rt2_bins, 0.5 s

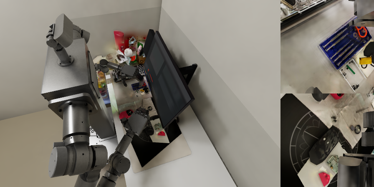R 267 -184 139, 7 28 -96, -96 -23 -14, 61, tips -61 -57 143, -75 -127 142, -51 -144 139, -6 -90 63. L 323 180 73, -16 -17 -97, 98 -14 -14, 97, tips -59 61 142, -81 169 130, -59 194 128, -11 105 32. Camera 181 -537 973, 16 55 -82, 96 -28 0

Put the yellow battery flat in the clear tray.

0 128 128 128 128 128 128 128 128 128 128 128 128 128 128 128 128 128 128 128 127 124 127 127 130 125 60 128 128 128 128 128 128 128 128 128 128 128 128
